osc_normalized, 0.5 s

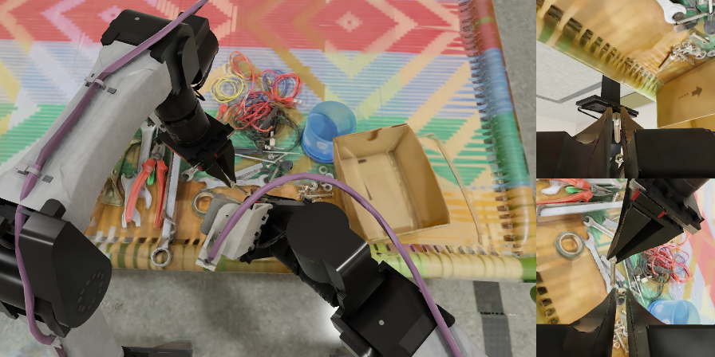R 260 20 196, 60 69 -40, 77 -37 53, 9. L 305 67 152, -21 -20 -96, 76 -65 -3, 8. Camera 107 -6 703, 34 1 -94, 3 -100 0

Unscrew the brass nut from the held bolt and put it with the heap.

[-0.011, 0.005, -0.002, -0.008, 0.004, 0.003, 1.00, 0.002, 0.004, -0.003, 0.000, 0.000, 0.000, 1.00]
